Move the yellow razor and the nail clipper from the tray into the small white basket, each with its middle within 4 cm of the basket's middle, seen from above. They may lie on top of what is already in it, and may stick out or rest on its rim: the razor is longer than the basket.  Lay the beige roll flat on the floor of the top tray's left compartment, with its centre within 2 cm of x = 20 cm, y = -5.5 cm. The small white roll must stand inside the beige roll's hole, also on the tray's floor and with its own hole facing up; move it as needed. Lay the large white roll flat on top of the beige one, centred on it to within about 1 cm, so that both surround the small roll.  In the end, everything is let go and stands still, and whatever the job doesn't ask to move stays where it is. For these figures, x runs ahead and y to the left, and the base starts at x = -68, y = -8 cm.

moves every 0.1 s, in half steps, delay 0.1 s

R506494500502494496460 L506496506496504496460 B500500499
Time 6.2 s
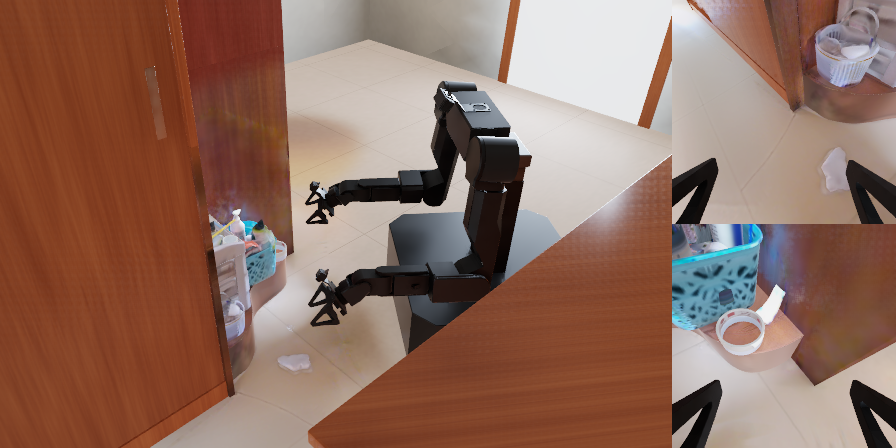C535 R471802705417556504493483598099e587776720 L479799565417552482490518598099e597775570

R512488503507490490460 L513496521497510488460
R522472506511484487460 L518478531491520483460
R528458506515476483462 L521466536485526479465
R532452506515472483478 L525460536483528479480
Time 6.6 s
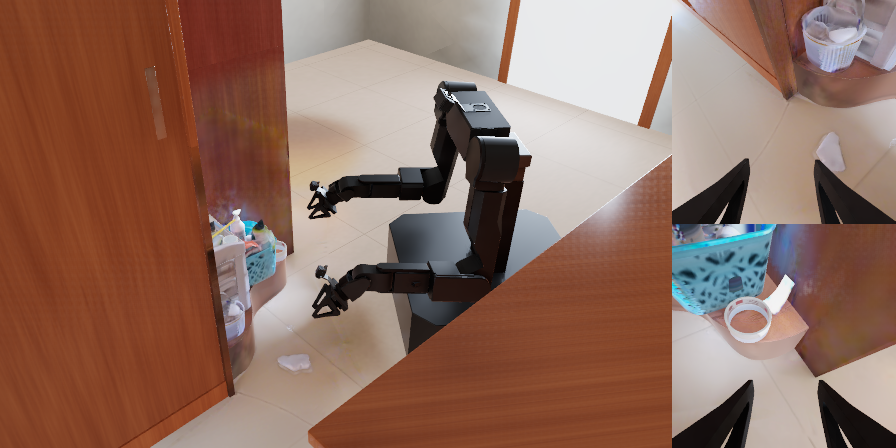C535 R474801704423564499483481597042e586774724 L482798569423562486499521598043e597775568

R532452506515472483492 L525458542485530479493
R532454504517472481500 L525458542485530479500
R530452502517472481500 L521456540485528481500
R526446502515472483500 L517452541487528481500
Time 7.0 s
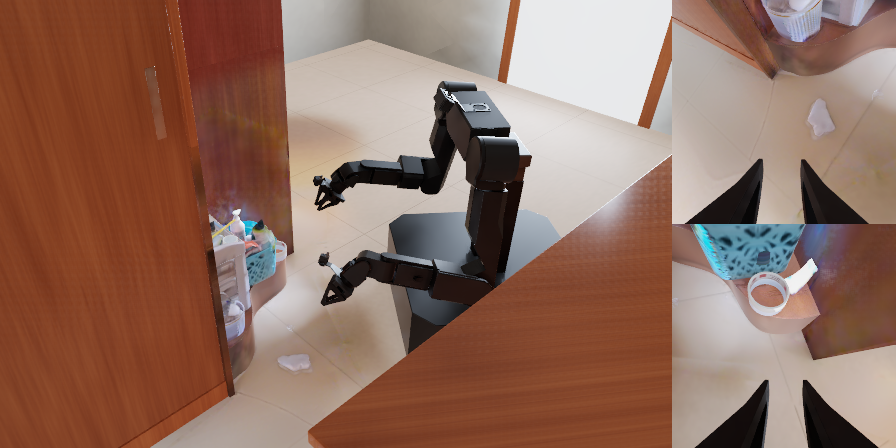C535 R482795704436577490460478589026e585770735 L489794576435575492522529593028e596772561

R522444504515472485500 L519454543487528479500
R524448504517472485500 L517454539485528479500
R526450504517474483500 L517456539485530481500
R526450504517474483500 L519458539485530481500
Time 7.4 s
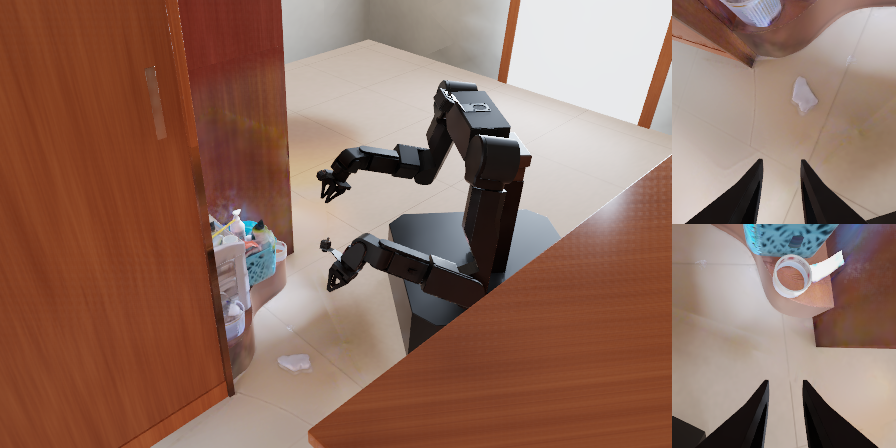C535 R487787704449585486442478579026e581765743 L494788583447585495541530586028e590770558

R524452504517472483500e455440565 L523460538485528479500
R526454506517472483500e451428573 L521460540485528479500e388364354
R527456514521470481500 L522462526478532478500e357308339
R528456504517472481500 L531466518474534474500
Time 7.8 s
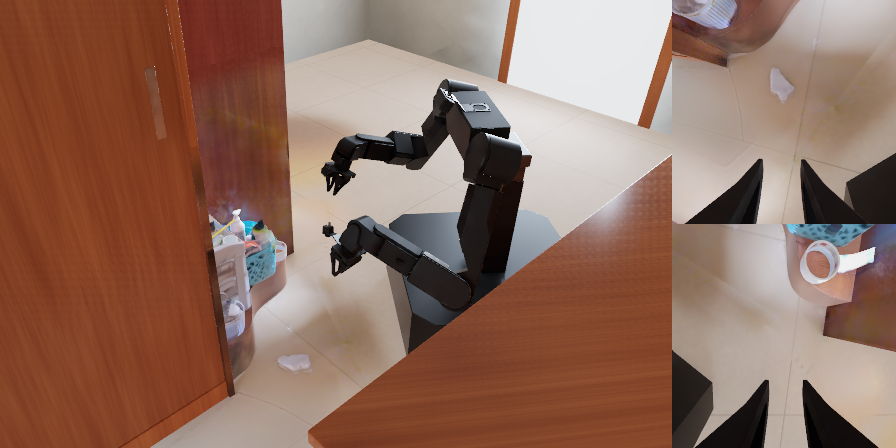C535 R495778703468594485423483561026e571752755 L499781592463593499562525574028e574755543

R528458506519472481500e428360583 L538470531476536472500
R531458514521470481500 L536470533478536474500
R531458512521470481500 L532470530480532474500e393360508
R534462506519472481500e440374528 L532472528482528475500e406374525
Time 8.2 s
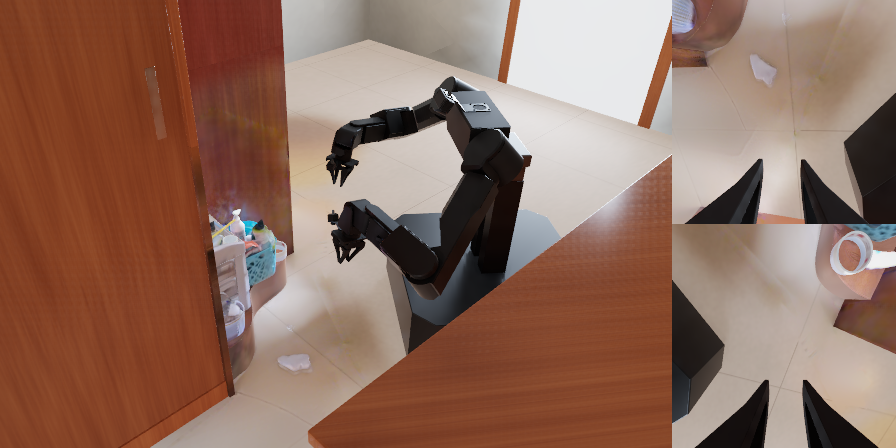C535 R501770703486598489410492544026e558729768 L505775599482598493580519556028e549723532

R531462508519470481500 L528470530482530477500
R525470514515478487500 L526478534487526481500
R515480509513486491500 L520488533491522487500e451446541
R516494507507492492500e486460501 L513496515495512492500
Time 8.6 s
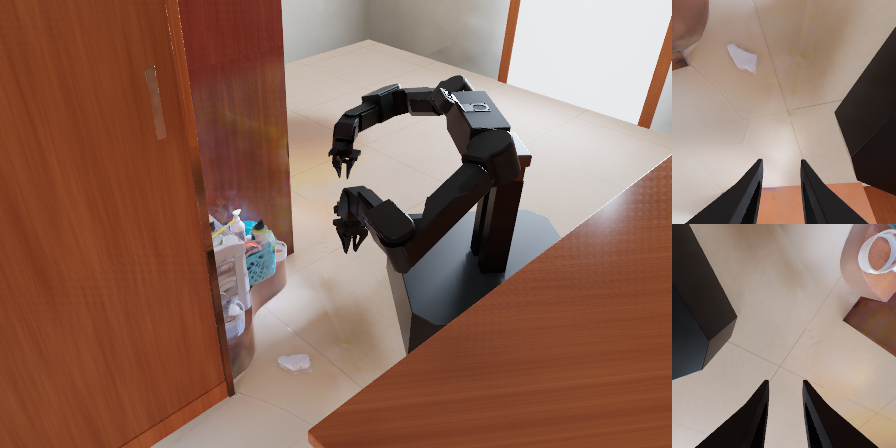C535 R506763702499600496404500528026e549709771 L509770604495599485590511542028e536704536

R503494508506496500500 L506498506496506498500
R503500510 L507502509
R504500506 L507502509
R502498506 L505502510
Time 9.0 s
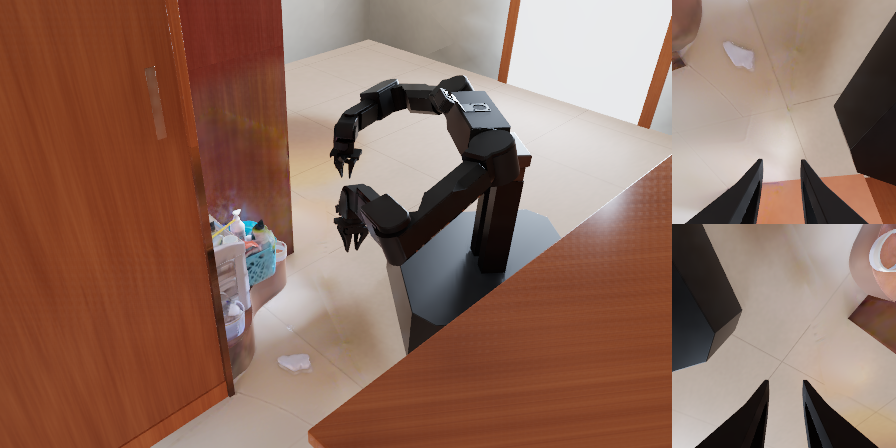C535 R507762703501600498403501525026e547705771 L510769604496598483591511540028e533701538

R502498506 L507502511
R500498506 L505502508
L504502504
L504502502
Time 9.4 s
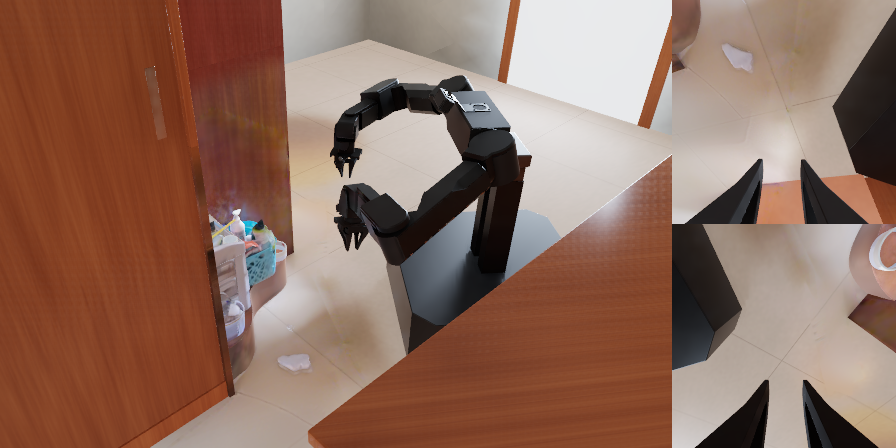C535 R507762703501600499403501525026e547705771 L510769605496599484592510539028e533701539

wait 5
B505502498
B509504497
B514506496
B517508496
B519509495
B519510495
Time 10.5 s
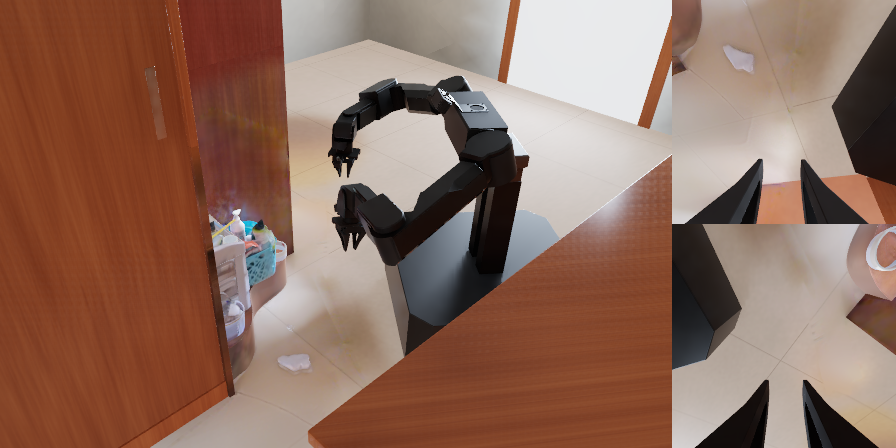C535 R505762703501600499403501525026e546705771 L509769605496599484592510538029e531701539

B519510494
B519509494
B519509494
B519509495
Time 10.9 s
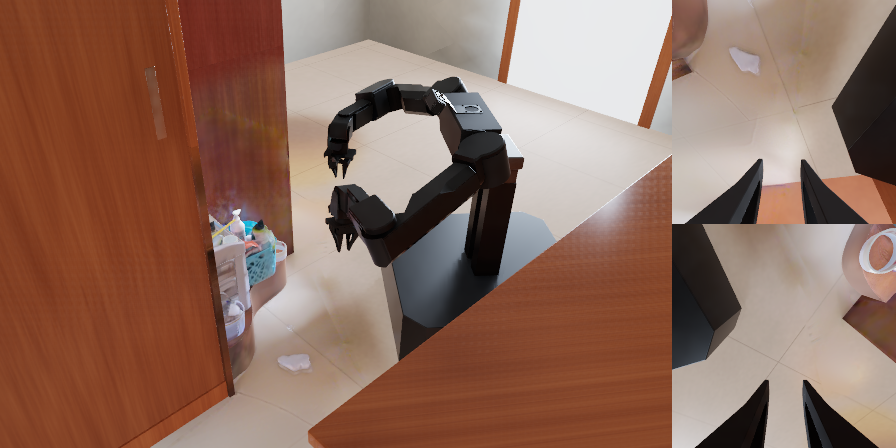C535 R502762702500600499404501526026e543705769 L504769604496599484592510537029e525701537

B519509495
B519510495
B519510495
B519510494
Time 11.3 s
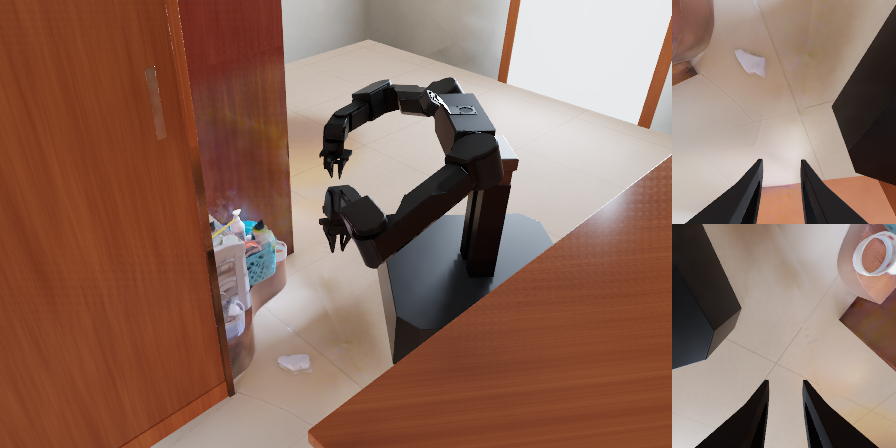C535 R498762701500600499404501527026e540705768 L499769603496599484593510536029e520701536

B519509494
B519509494
B518509495
B518509495
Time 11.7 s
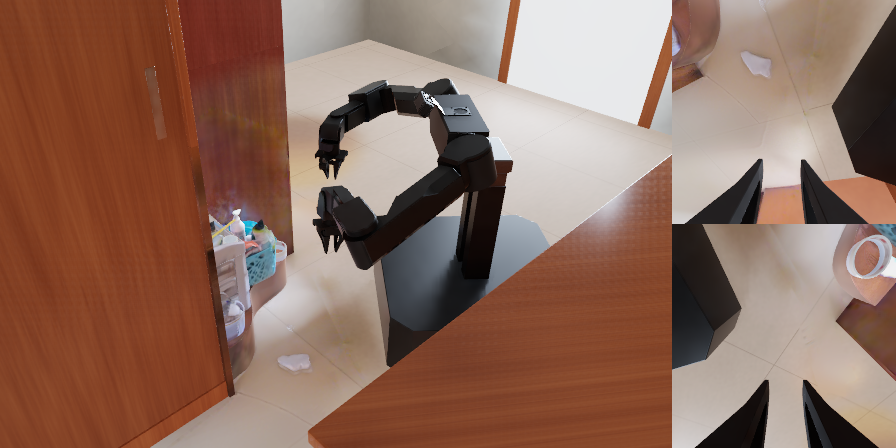C535 R494762700500600499404501529026e536705766 L494769602496599484593510535029e513701535

B518509495
B519509495
B519510495
B519510494
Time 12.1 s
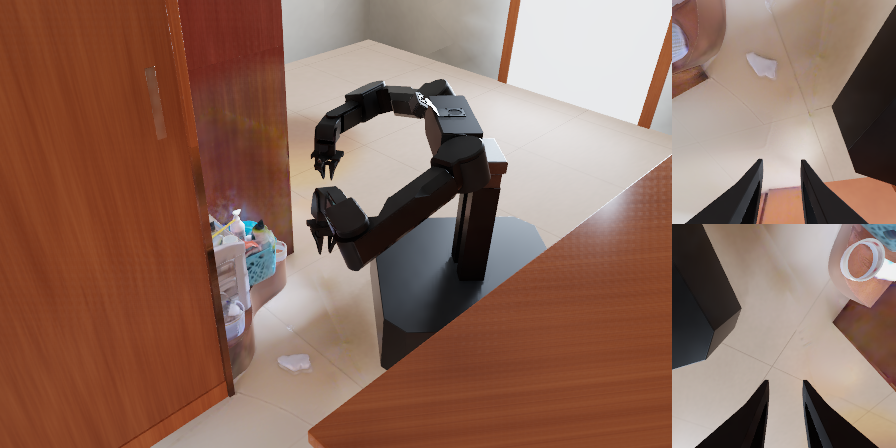C535 R490762699500600499404501530026e534705765 L489769601496599484594510534029e508701534

B519510495
B519510495
B519509495
B519509494
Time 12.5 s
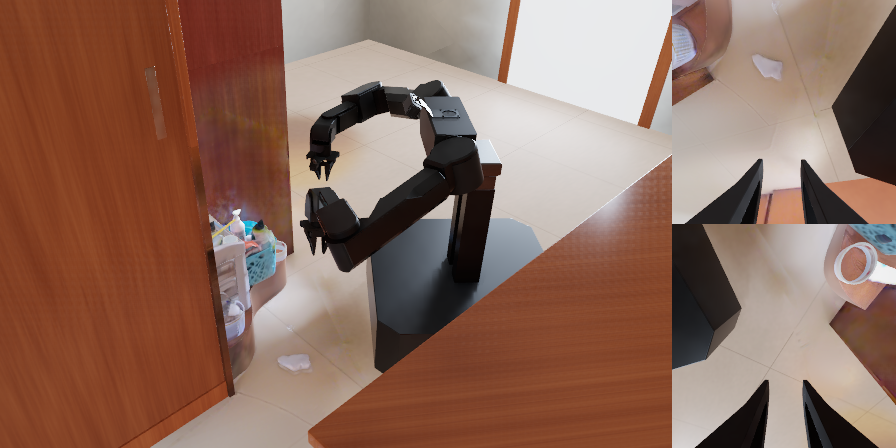C535 R487762698500600499405501531026e531705763 L484769600495599484594510533029e503701533

B519509494
B519509494
B518509495
B518510495
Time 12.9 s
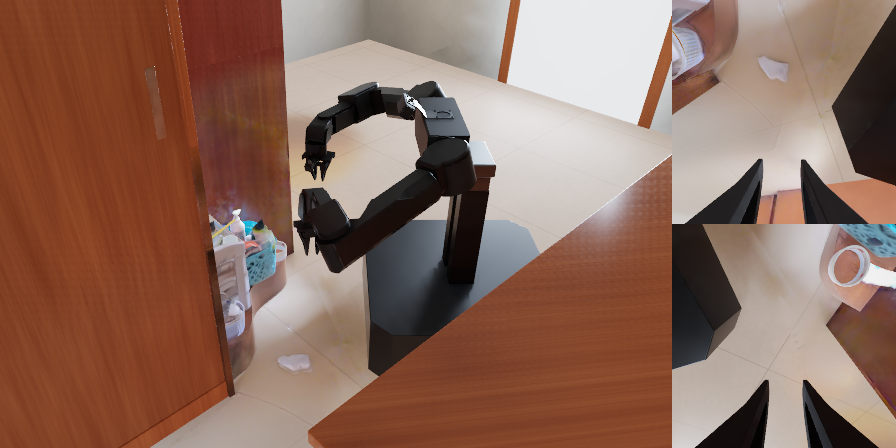C535 R483762697500600499405501532026e528705762 L479769599495599484594510532029e497701532

B518510495
B519510495
B519509494
B519509495
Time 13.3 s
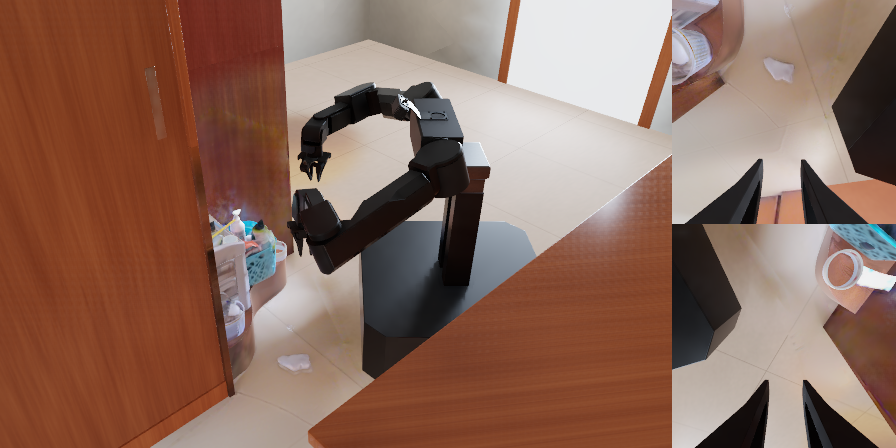C535 R479762696500600499405501533026e525705761 L475769598495599484595510531029e492701531

B519509495
B519509494
B519510494
B519510495
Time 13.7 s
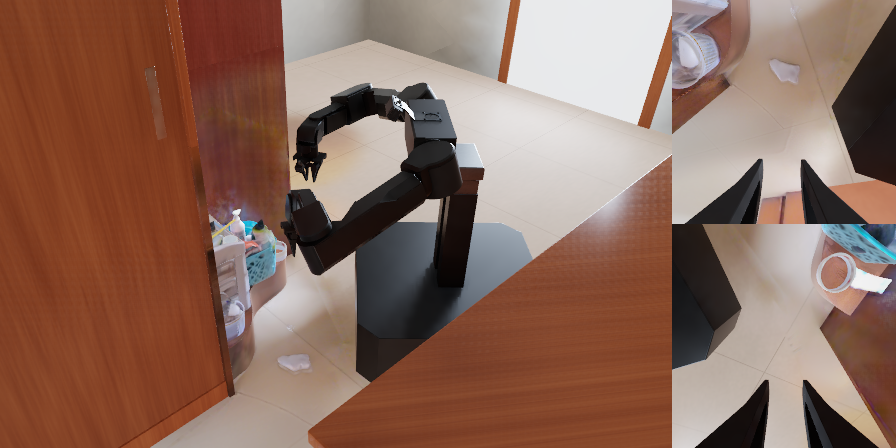C535 R476762696500600499406501534026e522705759 L470769598495599484595510530029e486701530

B519510495
B519510495
B518509495
B518509495
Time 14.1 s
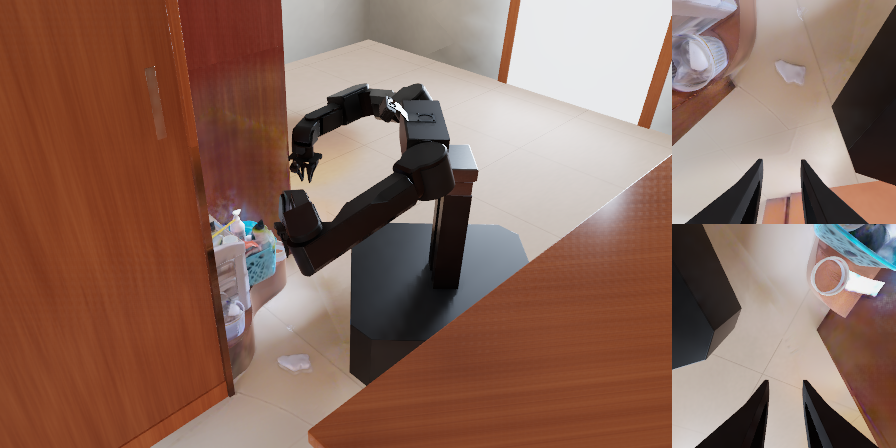C535 R472762695500600499406501535026e519705758 L465769597495599484595510529029e481701529

B518509494
B519509494
B519510494
B519510494
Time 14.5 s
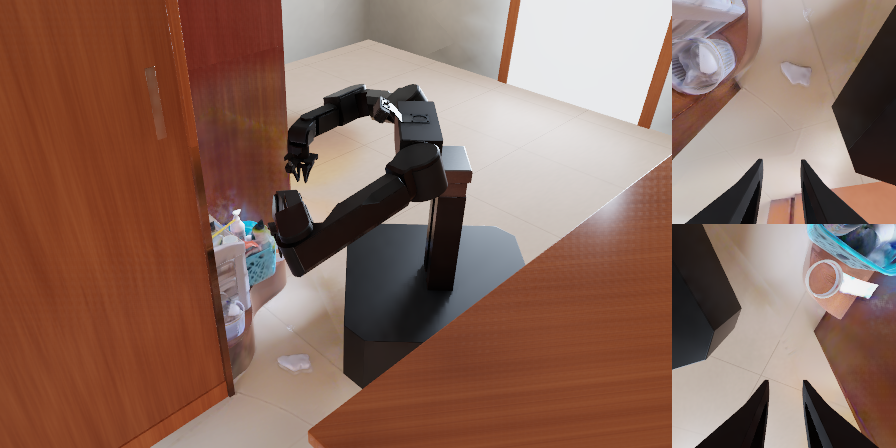C535 R468762694500600499407501536026e516705757 L461769596495599484596510528029e475701528

B519510495
B519510495
B519509495
B519509495
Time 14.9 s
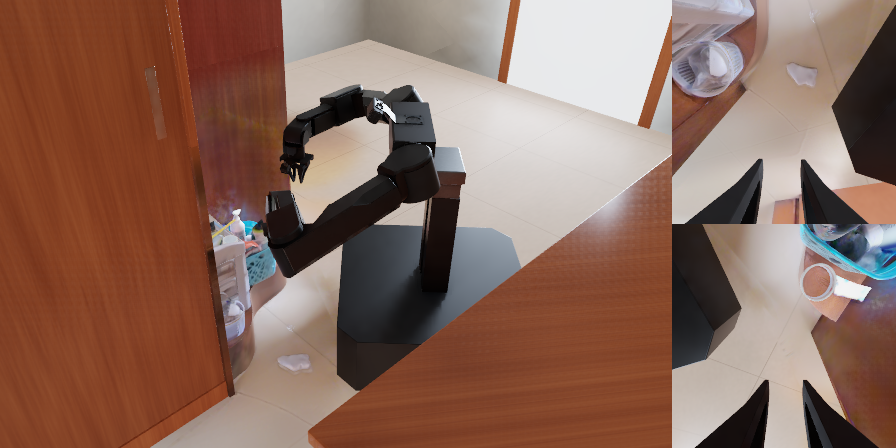C535 R464762694500600499407501537026e513705756 L456769596494599484596510527029e470701527

B518509495
B518509495
B518510495
B518510494
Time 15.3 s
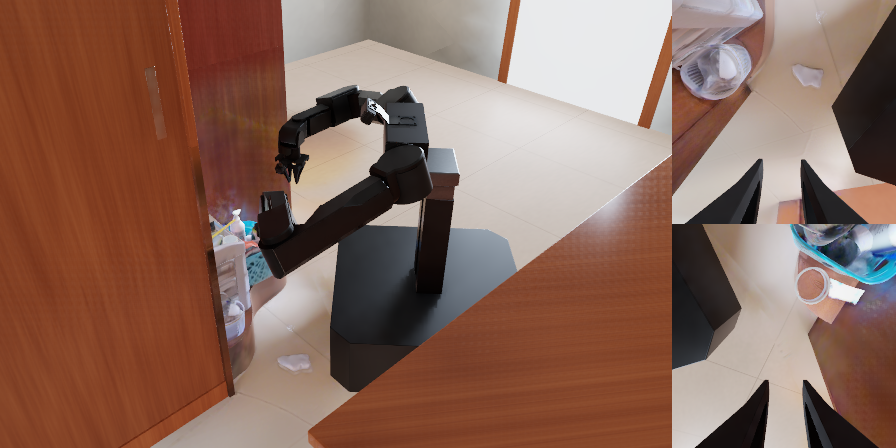C535 R461762693500600499407501538026e509705755 L451769595494599484596510526029e464701527

B514508496
B510505497
B506503498
hold
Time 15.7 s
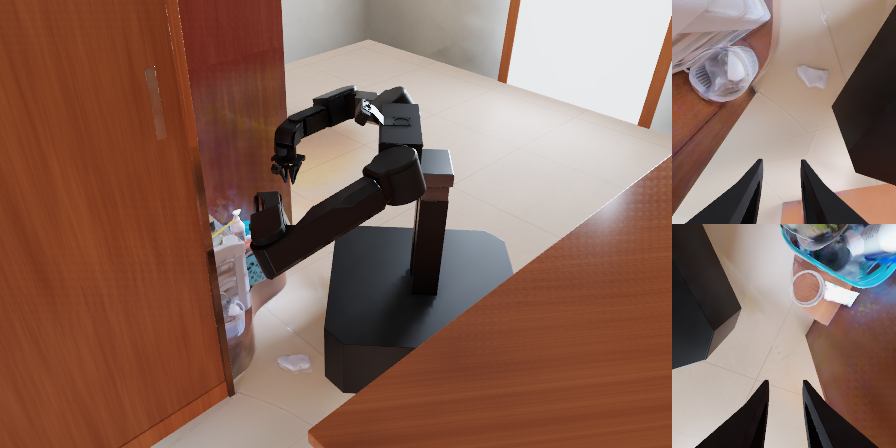C535 R458762692500600499408501538026e507705754 L447769595494599484596510525029e460701526

hold
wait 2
R500502498500494500500 L493498509500508500500
R498502496500486500500 L485494519500514498500
R496500494502476500500 L469486538500522498500e469452546
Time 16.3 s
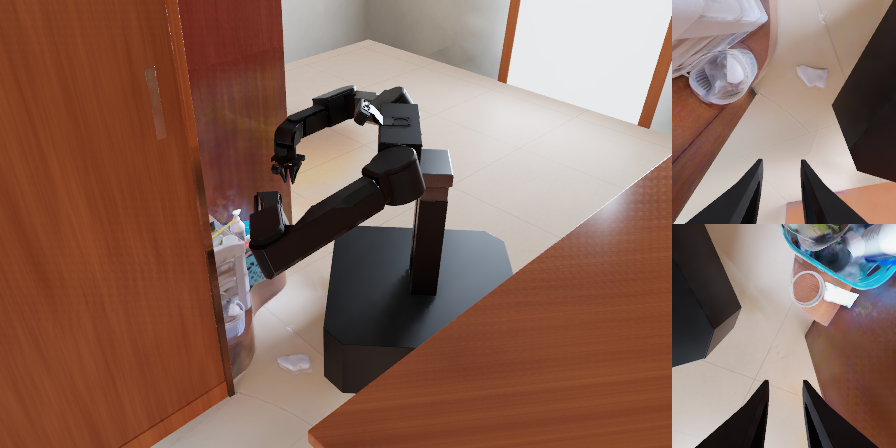C535 R458762692500600499406500535026e506704754 L448769596495599485598508520029e459700528

R493500492502468500500e471466492 L451478548498528502500e461434565
R489502491502466500500e465460490 L437472549494534506500
R490500499506466502500 L443480550496532500500
R491506493502466500500 L445484550496530500500e473446576
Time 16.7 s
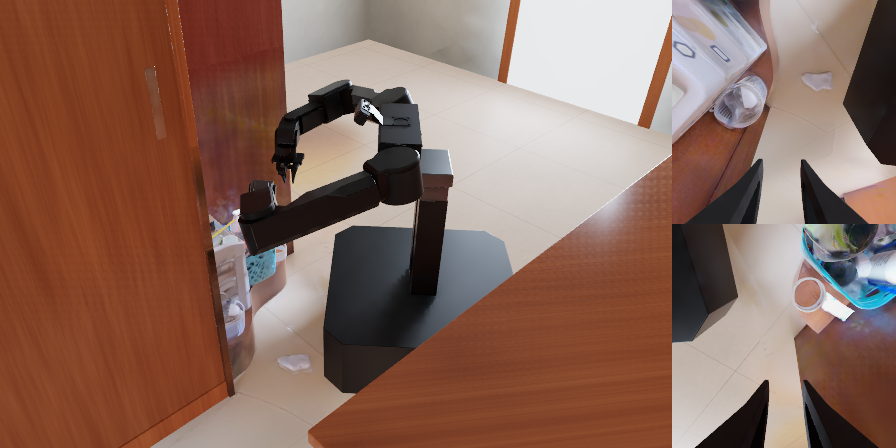C535 R457761691499600501401499512026e502699752 L442765606493599486600506495029e453691539

R493508488502464498500 L442480552496530502500e476436582
R487502491502466500500e465468483 L437472549494532504500
R487502489502466500500e463460483 L442478552498530500500
R490498497506464502500 L441482550498530500500e490456583
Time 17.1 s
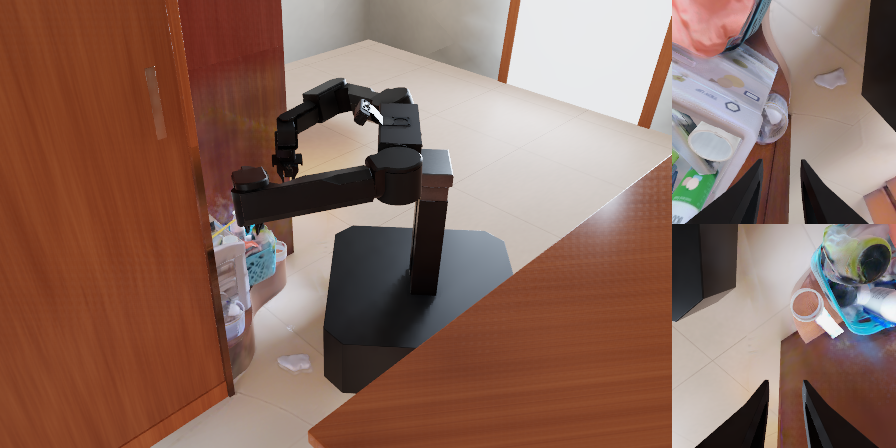C535 R457761689499600501401499485026e497697750 L434762617491599486595504468029e448682554

R493504490504464500500 L438476555498530502500e492452589
R493506490502466498500 L433470549494530506500
R489502491502470500500e473480482 L441478548498524504500
R489500493502482500500e479476485 L456486531498514504500
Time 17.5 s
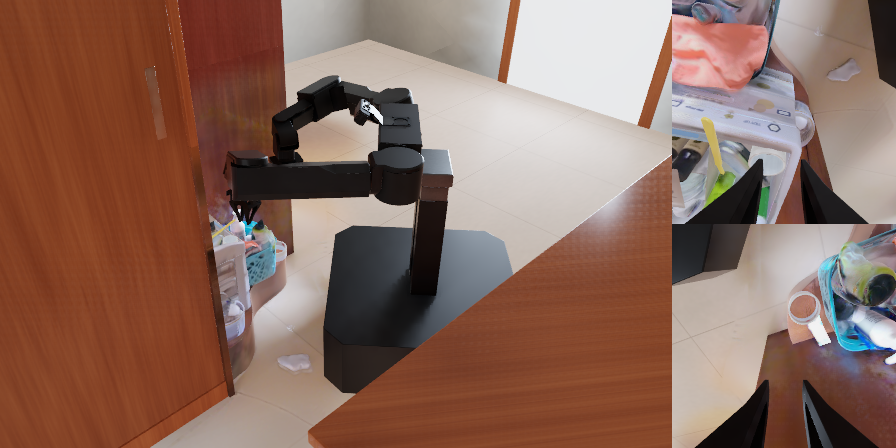C535 R456761688497600503409499460026e493694747 L427759627491599487584500445029e447676569

R494498496502482500500 L460482529500512504500
R498504494500482500500 L464482527500514502500
R496504494500484500500 L464480531500510504500
R495504490500486498500e487498489 L470484526502508504500
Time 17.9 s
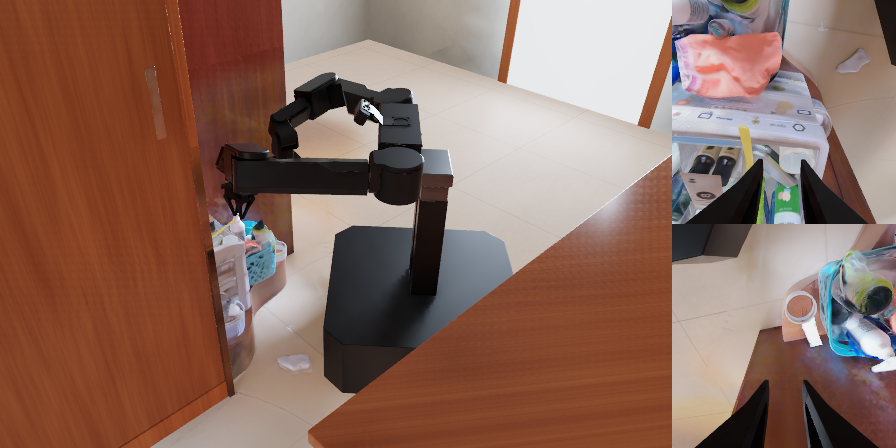C535 R455760688496600505415499447026e490691746 L422757633490599487576499435029e447676577

R497506490500490498500e487496491 L475486518502506502500
R496504494502488500500 L479490514500504502500
R496502496502486500500 L481492513500506502500
R495502490500484500500 L485492517502506502500
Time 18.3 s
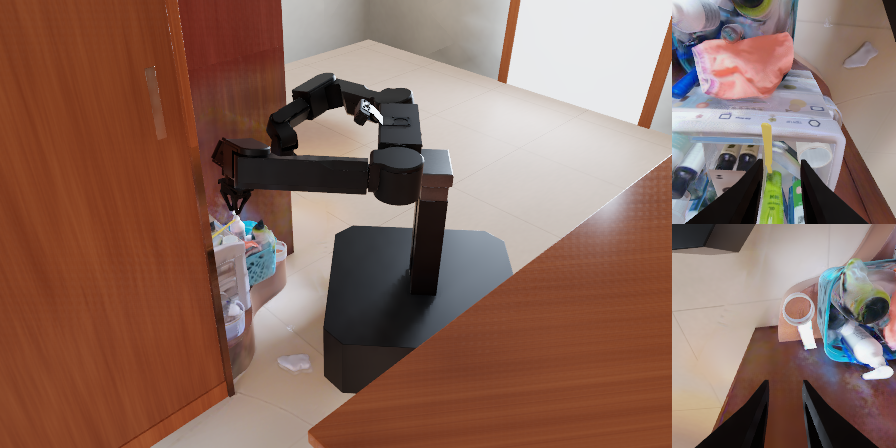C535 R455761687496600505420500439026e488691744 L419755636488598487572499430029e447676581

R493502490498484500500 L481492515502504502500
R497504490498490498500e491496493 L487496509
R499508492500490498500e489494493 L492500507
R498502494502484500500 L496504502
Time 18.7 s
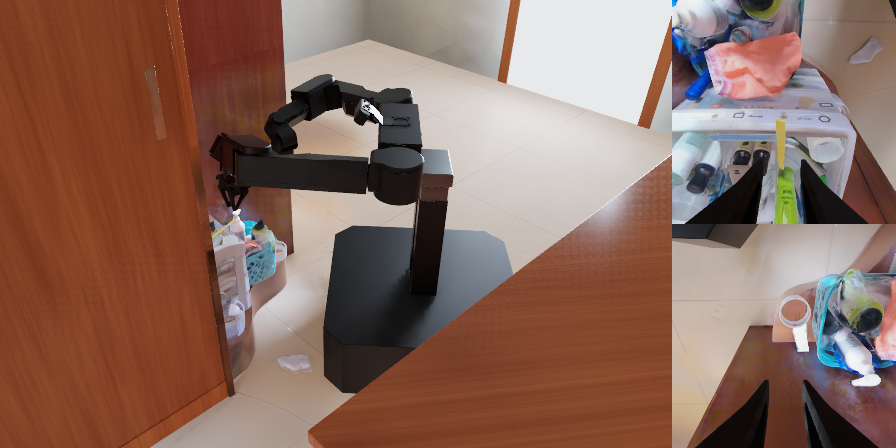C535 R454761686495600504427499432026e487691743 L417754638487598488569500428029e447676584

R499500492500490500500 L496504500
R499502490 L496504500
R504506494 L498504502
R504506494 L498504500
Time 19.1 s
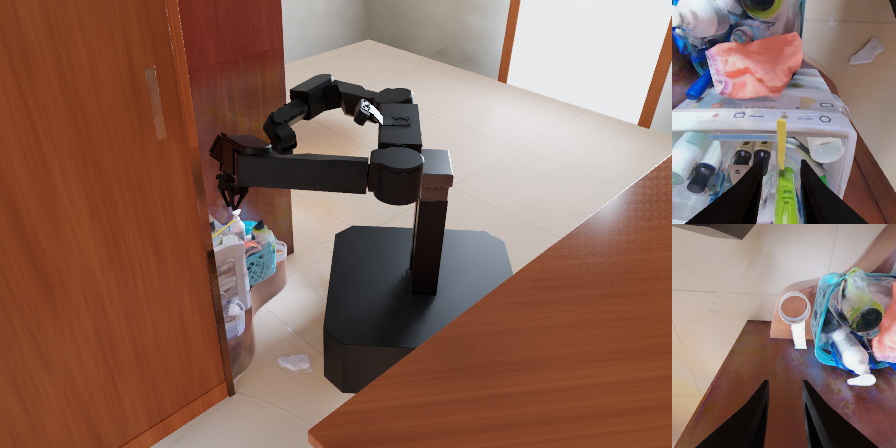C535 R453760686494600506430500428026e486691743 L417754638487598488569500428029e447676584

R504506494
R504506494
R506506496
R504504498
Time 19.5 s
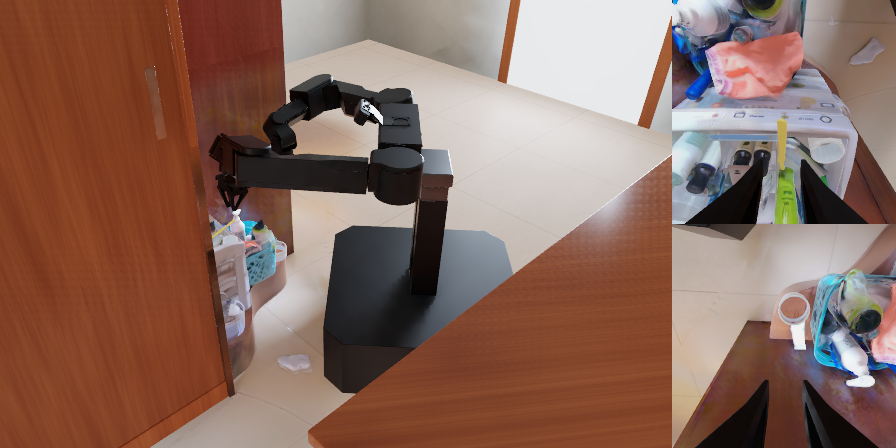C535 R453760686494600505431500428026e486691742 L416754638487598488570500428029e447676584

hold
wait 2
L498518500
L496536498
L500554498
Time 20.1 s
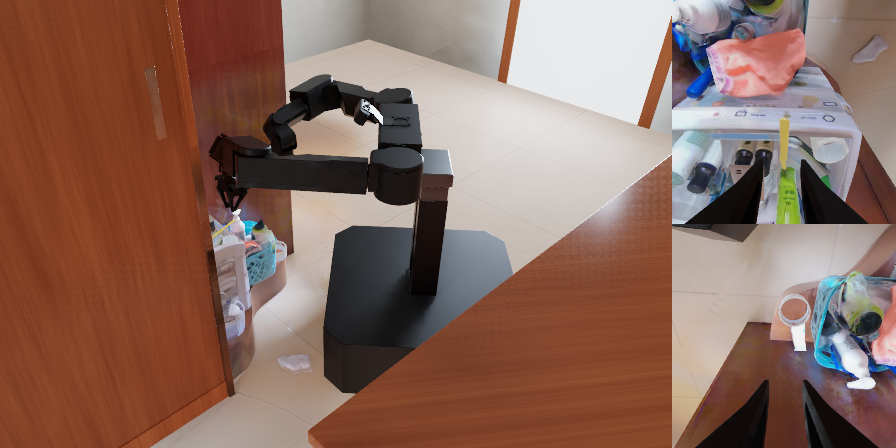C535 R453761686495600505431500428026e486691742 L415756638486598488569501428029e447678584

L498560496
Re496478498 L498550496
Re496472496 L498540498
R495494508 L498520498
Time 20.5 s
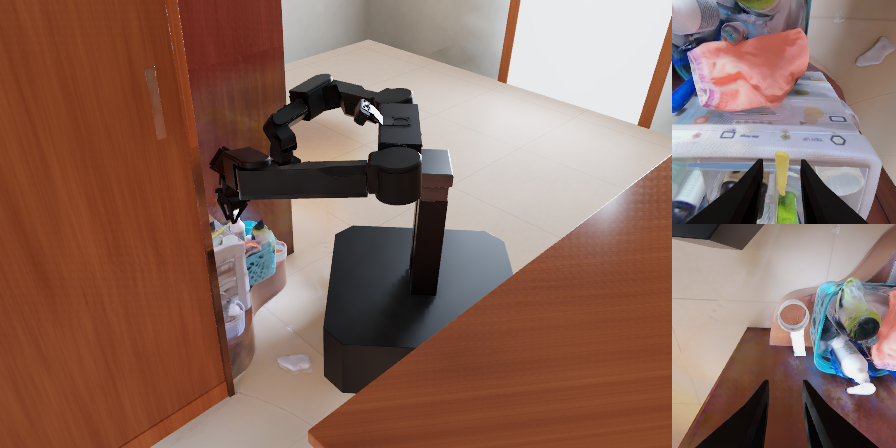C535 R454761684497600503430500429026e486691742 L415765637487598488569501428029e447686584

R500496498 L500506500
L500498502500500500494
L500498502500500500494
L500498502500500500488
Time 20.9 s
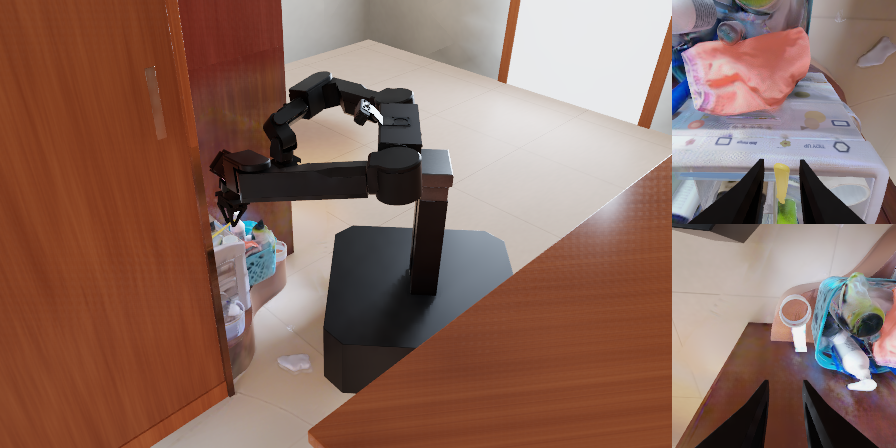C535 R454761685495600505431500428026e485688742 L415768637487598488569500428025e447688584

R498500502 L500498500500500500488
L498498498500500500489
L498498498500500500492
L498498500500500500494
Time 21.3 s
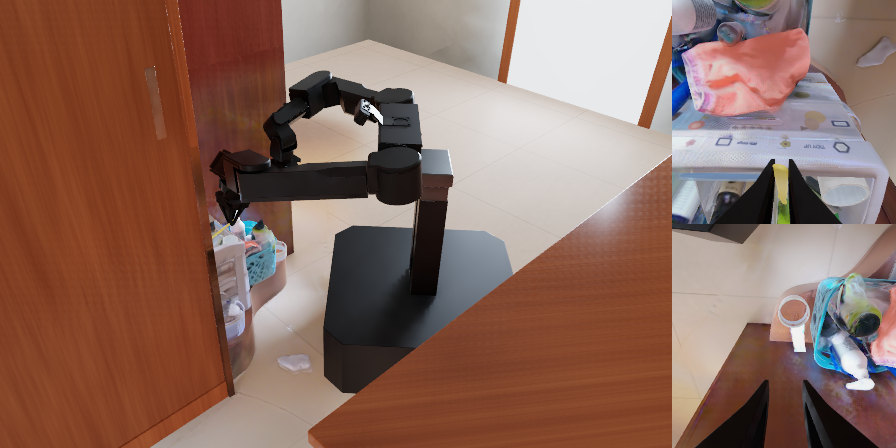C535 R454761685495600505431500428026e485688742 L415768637487598488569500428010e447688584

L498498498500500500494
L500500500500500500495
L500500500500500500495
L500500500500500500504
hold
L504478504
